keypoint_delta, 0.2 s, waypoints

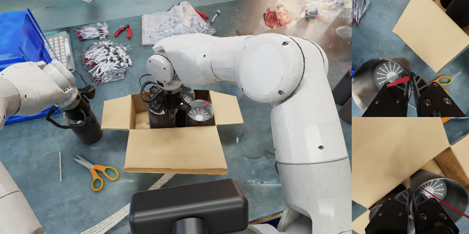R -16 672 489, -1 100 1, -82 -1 57, 2. L -312 719 487, 11 98 14, 76 0 -65, 3. Camera 849, 0 82 58, 100 0 0

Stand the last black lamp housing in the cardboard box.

R502515497498500502505500496 L501501500498500501505500495
